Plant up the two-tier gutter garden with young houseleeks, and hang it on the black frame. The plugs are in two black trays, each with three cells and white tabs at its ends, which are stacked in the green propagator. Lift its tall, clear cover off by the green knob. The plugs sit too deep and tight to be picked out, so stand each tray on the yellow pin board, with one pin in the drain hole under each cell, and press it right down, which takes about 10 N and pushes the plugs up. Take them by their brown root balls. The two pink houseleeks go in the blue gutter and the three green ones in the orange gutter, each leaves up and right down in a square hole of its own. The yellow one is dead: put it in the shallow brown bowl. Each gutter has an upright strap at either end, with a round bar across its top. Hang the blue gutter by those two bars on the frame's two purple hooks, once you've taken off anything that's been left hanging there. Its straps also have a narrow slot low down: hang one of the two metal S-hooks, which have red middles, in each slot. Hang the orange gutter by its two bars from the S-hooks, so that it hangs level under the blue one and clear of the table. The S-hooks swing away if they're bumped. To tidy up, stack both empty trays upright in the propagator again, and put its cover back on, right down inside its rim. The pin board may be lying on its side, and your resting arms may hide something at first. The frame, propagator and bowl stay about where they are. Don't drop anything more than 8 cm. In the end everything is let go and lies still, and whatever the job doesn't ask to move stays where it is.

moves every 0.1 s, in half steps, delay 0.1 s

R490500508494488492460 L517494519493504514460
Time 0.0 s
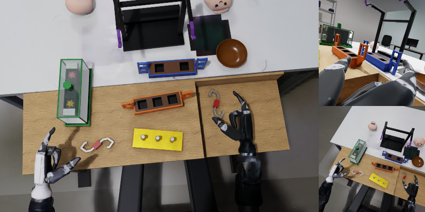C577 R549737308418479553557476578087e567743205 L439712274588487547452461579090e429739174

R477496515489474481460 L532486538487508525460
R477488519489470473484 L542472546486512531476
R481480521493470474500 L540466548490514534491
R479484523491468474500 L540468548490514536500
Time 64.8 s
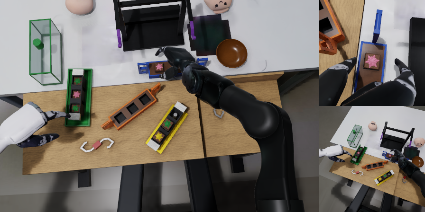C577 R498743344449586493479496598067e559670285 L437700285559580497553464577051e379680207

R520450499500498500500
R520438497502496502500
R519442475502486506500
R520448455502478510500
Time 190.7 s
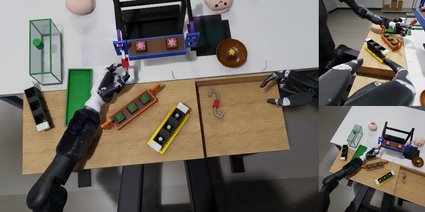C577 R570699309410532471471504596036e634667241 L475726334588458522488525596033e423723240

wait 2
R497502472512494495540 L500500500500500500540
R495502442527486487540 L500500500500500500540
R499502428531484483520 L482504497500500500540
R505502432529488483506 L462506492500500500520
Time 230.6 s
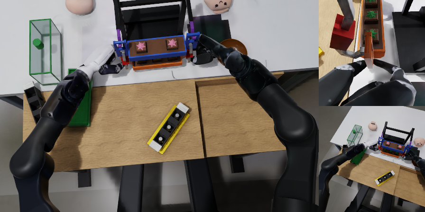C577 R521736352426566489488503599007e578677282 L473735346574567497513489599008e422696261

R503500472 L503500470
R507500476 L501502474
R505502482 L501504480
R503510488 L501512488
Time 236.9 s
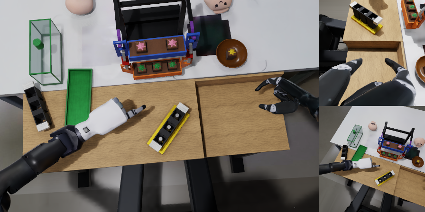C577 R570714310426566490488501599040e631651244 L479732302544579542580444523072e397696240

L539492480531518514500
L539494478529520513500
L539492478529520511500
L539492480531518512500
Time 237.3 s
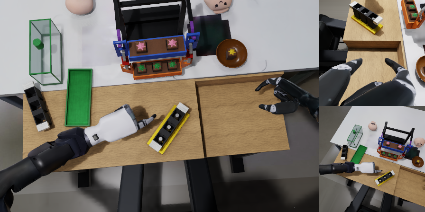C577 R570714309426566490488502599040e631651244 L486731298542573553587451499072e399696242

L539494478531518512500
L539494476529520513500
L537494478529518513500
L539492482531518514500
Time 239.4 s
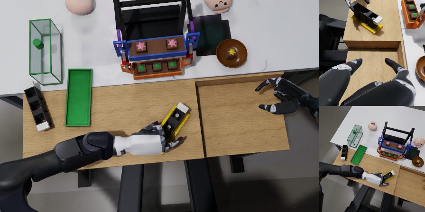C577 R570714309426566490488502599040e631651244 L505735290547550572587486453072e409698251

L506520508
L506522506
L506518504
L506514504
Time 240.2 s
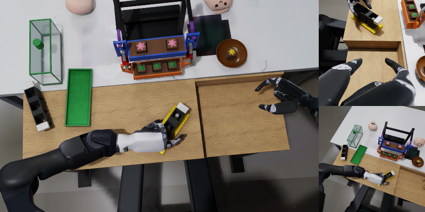C577 R570714309426566490488502599040e631651244 L506740293547550572587486453072e412701252

L504508502
L502504500
hold
hold
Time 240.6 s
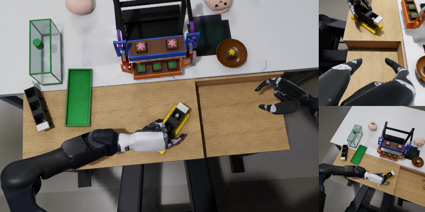C577 R570714309426566490488502599040e631651244 L507742293547550572587486453072e413702252

hold
L500500500500500500460
L500500500500500500460
L500500500500500500460
L500500500500500500466
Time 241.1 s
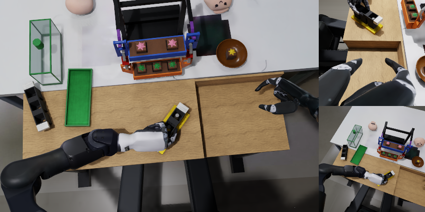C577 R570714309426566490488502599040e631651244 L507742293547550572587486453036e413702252

L500500500500500500470
L500500500500500500470
L500500500500500500470
L502496502
L502490504
L502484506
L500478508
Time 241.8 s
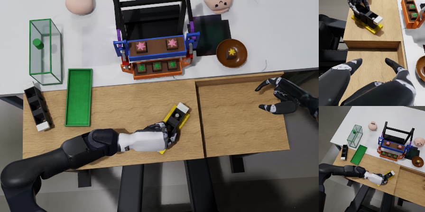C577 R570714309426566490488502599041e631651244 L507742293547550572587486452035e413702253

L498466504
L498454504
L496438502
L494428500
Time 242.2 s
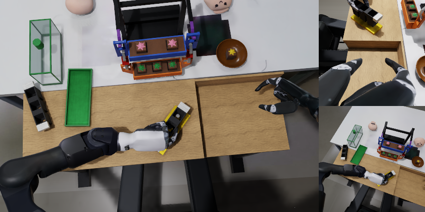C577 R570714309426566490488502599041e631651244 L507737293548551571587486452035e412699253

L478444507504496500490
L461464514504492500490
L437488527502484502490
L424498532500480502490
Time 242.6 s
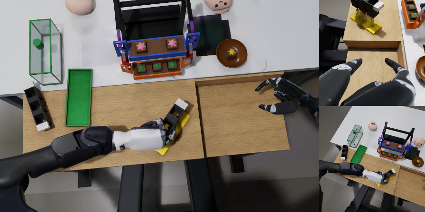C577 R570714309426566490488502599041e631651244 L504728294547550573588486454035e407693253

L416504532500480502490
L441504521500486500490
L441504523500486500490
L433502525500484500490
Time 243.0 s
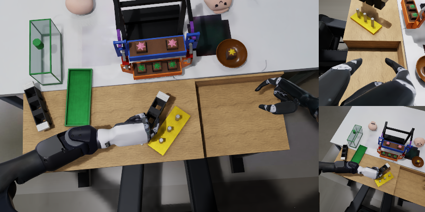C577 R570714309426566490488502599041e631651244 L493729298539550577592487462035e402692248

L420504530500480500490
L441504521500486502490
L441504519500486502490
L433500523500484500490
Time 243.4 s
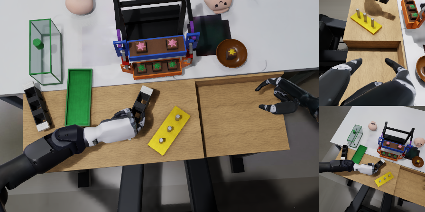C577 R570714309426566490488502599041e631651244 L481730302532550580595487471035e397690243

L418502530500480500490
L441502521500486500490
L443504519500486500490
L435502523500484500490
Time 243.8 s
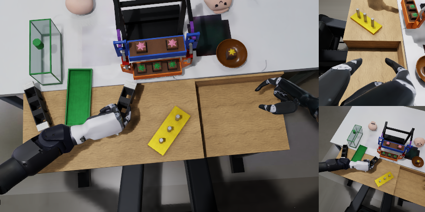C577 R570714309426566490488502599041e631651244 L470731306524550583597486480035e394689239

L421504528500480502490
L443500519500486502490e487504475
L445500519500488500490e489506477
L435508519500486500490
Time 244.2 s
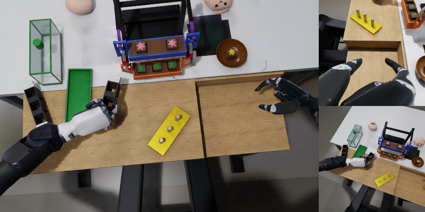C577 R570714309426566490488502599041e631651244 L460731311517550585598486489035e391689236

L419512524498480502490
L443502517500486500490
L445498517502486500490
L435498521500484500490
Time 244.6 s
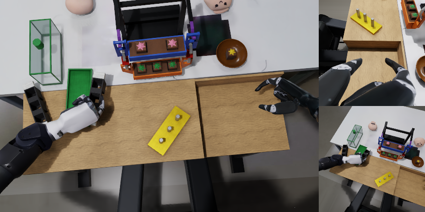C577 R570714309426566490488502599041e631651244 L449733314509551586599487498035e390689233

L425502526500482500490
L443500519500488500490
L455504516502490500490
L459508514502490500490e500516490
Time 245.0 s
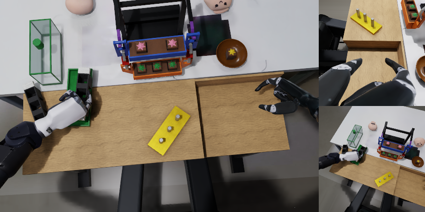C577 R570714309426566490488502599041e631651244 L438734318502551586599487506035e389689232

L461510516500488500490e502518492
L480514505498494500490
L494520500
L500518500
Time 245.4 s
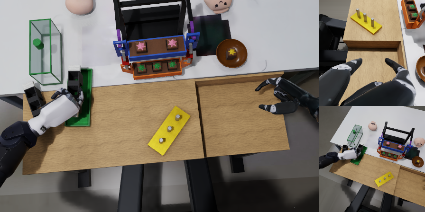C577 R570714309426566490488502599041e631651244 L432735320496550586598487512035e389691231

L500516502
L502514502
L502514502
L502514500
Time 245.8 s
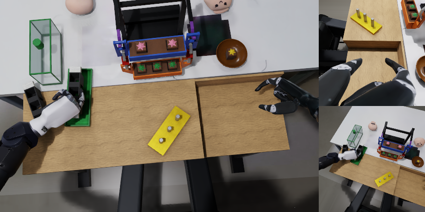C577 R570714309426566490488502599041e631651244 L431739320496551586598487512035e391694231

L500514500
L500510502e506518494
L500504502e504516494
L502504498
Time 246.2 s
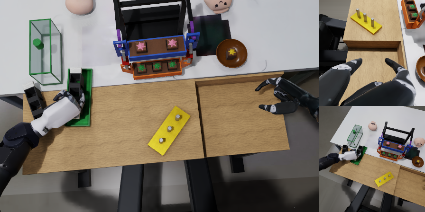C577 R570714309426566490488502599041e631651244 L431741320496550587599488511035e392696231

hold
hold
L502496502
L500496502
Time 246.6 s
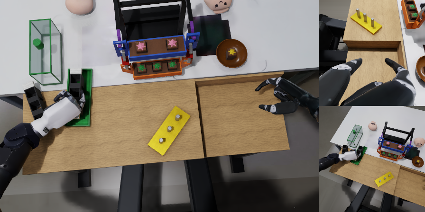C577 R570714309426566490488502599041e631651244 L431741320496550586598487512035e392697231

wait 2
L500502502
L498506502500500498490
L498508500
L500508500500502498490
L500508500
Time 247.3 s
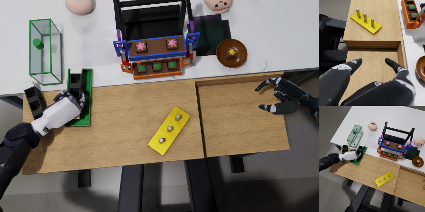C577 R570714309426566490488502599041e631651244 L431742320498550586598486511035e392698231

L500508502
L500508502
L500508500
L500506500
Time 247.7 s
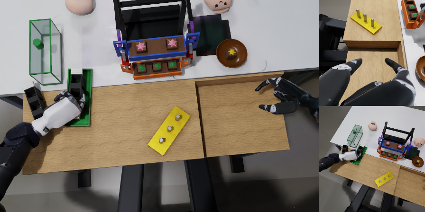C577 R570714309426566490488502599041e631651244 L431743320498550586598485510035e393699232

L500506500
L500506500
L500504498
L498504498
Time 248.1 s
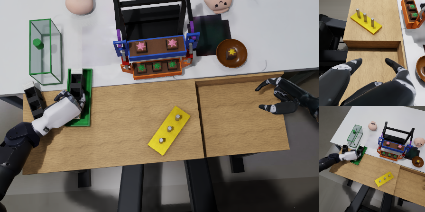C577 R570714309426566490488502599041e631651244 L431743321499550587598485510035e393699232

L498504498
L498504498
hold
L500502500500500500540
L500500500500500500540
L500500500500500500536
L500500500500500500514
L500500500500500500507
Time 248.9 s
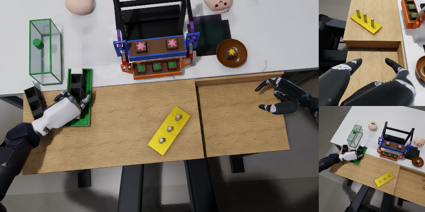C577 R570714309426566490488502599041e631651244 L431744320498550587598485510068e393699232

hold
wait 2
L496486494
L493474486
L485462475500496502500
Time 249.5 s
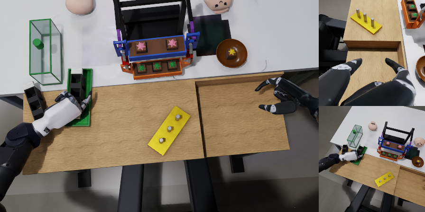C577 R570714309426566490488502599041e631651244 L432743320500550587598485509070e393698231

L475456469500494502500
L452466466500486502500
L426480466498478504500
L435494471498482504500
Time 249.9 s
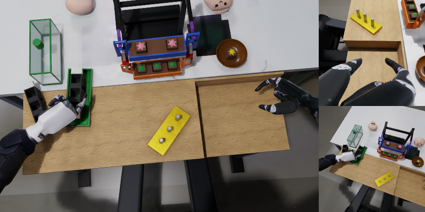C577 R570714309426566490488502599041e631651244 L428736315495550587598485515070e387693225

L433496469498480504500
L430494467498476502500
L422494462498476504500e479488441
L445500473498484504500e488498455
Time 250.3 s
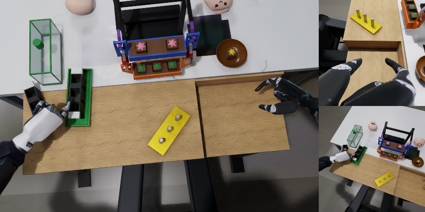C577 R570714309426566490488502599041e631651244 L416733310482549585595485529070e383690217

L453510472494486502500
L455512472494486502500
L453502476498486502500
L459498482498488502500
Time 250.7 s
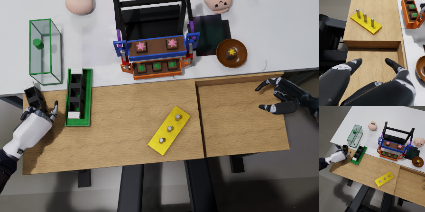C577 R570714309426566490488502599041e631651244 L409734306475550582592487537070e381689211

L472508493498492502500e501512482
L482514501e506526490
L492526502
L500530500
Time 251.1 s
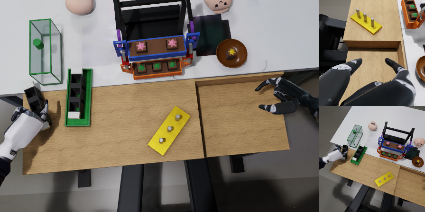C577 R570714309426566490488502599041e631651244 L402733306468549581590488542070e381689207

L502520504
L500516506
L500514506
L502508506e506518498
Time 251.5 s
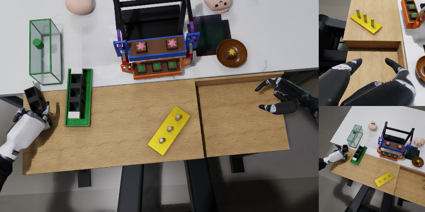C577 R570714309426566490488502599041e631651244 L401737306468550581590488543070e382692208

L502502504e504516496
L504504500
L502506496
L502504498
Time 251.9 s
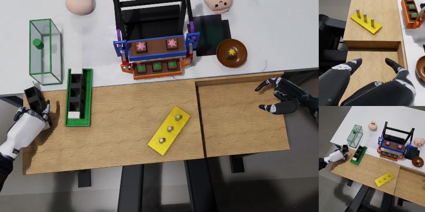C577 R570714309426566490488502599041e631651244 L402738307469550581590488542070e383695208

hold
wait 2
L498512504
L496520510
L495518512
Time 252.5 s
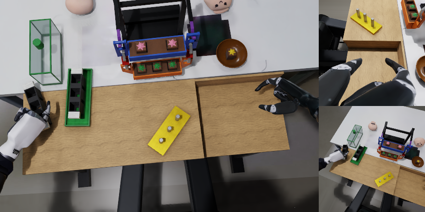C577 R570714309426566490488502599041e631651244 L401740307469550581590488542070e383695208

L499514512
L502512510
L500512510
L500510510
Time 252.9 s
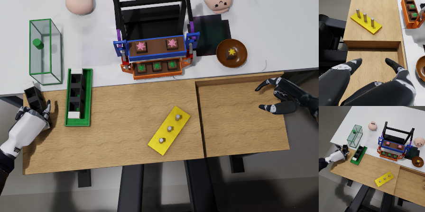C577 R570714309426566490488502599041e631651244 L400743308469550581590488542070e385698210

L500512510e512522505
L502510510e512522505
L502510506
L502506500
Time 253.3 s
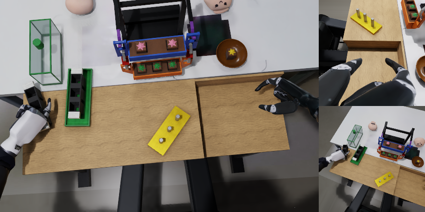C577 R570714309426566490488502599041e631651244 L400744310469550581590488542070e387701212

hold
hold
hold
hold
L498500498500498500460
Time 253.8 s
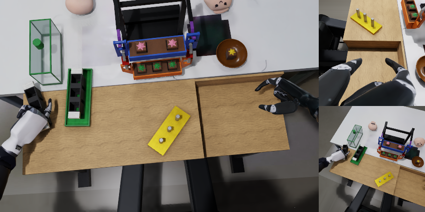C577 R570714309426566490488502599041e631651244 L400745310469550581590488542070e387702212

L498500498500498500460
L496500498500498502460
L496498500500498502469
L498500500500500500470
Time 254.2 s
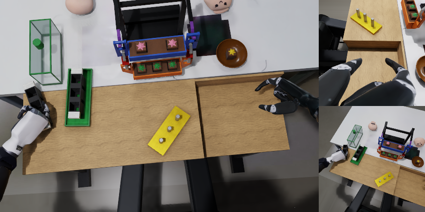C577 R570714309426566490488502599041e631651244 L401746310469551580590488542035e387702211

L496500500500500500470
L498500500500500500470
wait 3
L496470498
L494442498
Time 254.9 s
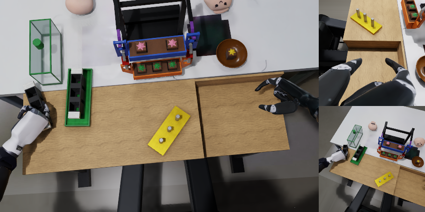C577 R570714309426566490488502599041e631651244 L401745309469551580590488542034e386701211

L495418480
L496412464502502502490
L510414448500510504490
L521418443498514506490
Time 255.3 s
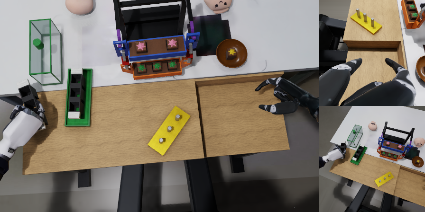C577 R570714309426566490488502599041e631651244 L402731306471550581590486541034e382692206

L542442468500518504490
L554468495500520504490
L570482511500522500490
L551482514502514498490
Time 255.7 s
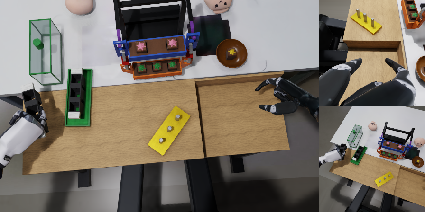C577 R570714309426566490488502599041e631651244 L409722300479551583595489531034e379684203

L555486523504516498490
L567492527504520498490
L578490534504522496490
L572490547504522496490
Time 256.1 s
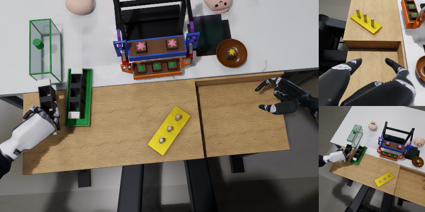C577 R570714309426566490488502599041e631651244 L418721303487551585597490521034e380685207

L563488561504522496490
L557484567504518496490
L542480546506512496490e517496557
L526486541504508496490e514490549
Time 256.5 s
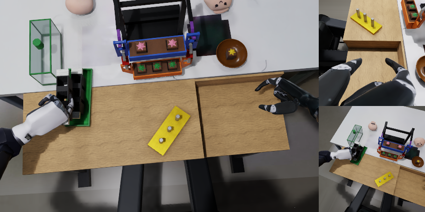C577 R570714309426566490488502599041e631651244 L429723312499552585599489508034e384690220

L508492542504506500490
L502492546
L511494531
L513504515
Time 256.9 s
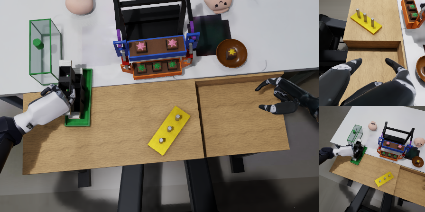C577 R570714309426566490488502599041e631651244 L429722319501551586599489506034e387690227

L512512505
L510518500e505498512
L508516500e504496510
L506508504
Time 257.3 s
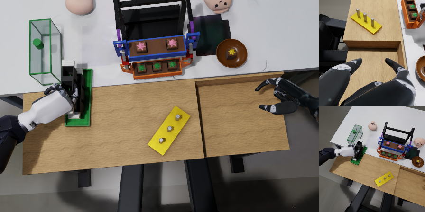C577 R570714309426566490488502599041e631651244 L430725320501551586599489505034e388691229

L504502508
L508508504
L508506500
L508502500
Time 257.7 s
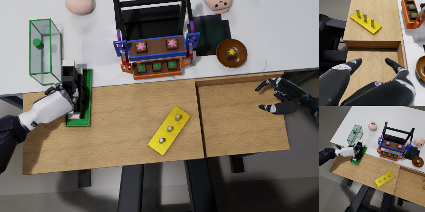C577 R570714309426566490488502599041e631651244 L430728321501551586599489505034e389691230

L508500500
L508498500
L506500498
L506500498
L506500500
L504500500
